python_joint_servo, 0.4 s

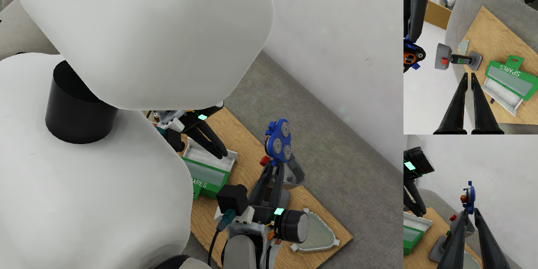R joints -14 -30 45 -13 -9 -20 -9, 259 -41 197, 82 56 15, 44 -78 45, 7. L joints -83 43 -120 -5 0 8 -4, 245 65 125, 26 -75 -61, -56 40 -73, 0. Camera -46 -261 819, 34 44 -83, 79 -61 0
right.servo_j([-0.248, -0.524, 0.789, -0.223, -0.153, -0.354, -0.155])
right.gripper.move(0.007)
left.servo_j([-1.448, 0.751, -2.090, -0.085, 0.003, 0.134, -0.062])
left.gripper.move(0.000)

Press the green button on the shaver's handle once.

right.servo_j([-0.304, -0.619, 0.794, -0.160, -0.321, -0.359, -0.153])
right.gripper.move(0.000)
left.servo_j([-1.243, 0.713, -2.007, 0.055, -0.096, 0.366, -0.138])
